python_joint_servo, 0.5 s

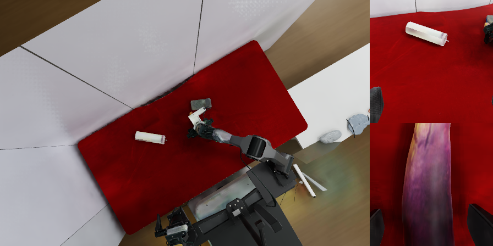R joints 35 130 -88 -11 45 42, 378 -49 24, 17 1 -99, 5 -100 0, 74. L joints -10 0 -29 -3 64 1, 105 281 274, 83 -22 -52, -23 -97 5, 100. Camera 367 50 1423, 5 -3 -100, -52 -86 0
right.servo_j([0.619, 2.269, -1.541, -0.200, 0.778, 0.741])
right.gripper.move(0.074)
left.servo_j([-0.178, 0.004, -0.507, -0.054, 1.123, 0.025])
left.gripper.move(0.100)

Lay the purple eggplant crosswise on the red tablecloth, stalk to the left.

right.servo_j([0.618, 2.269, -1.537, -0.200, 0.775, 0.732])
right.gripper.move(0.053)
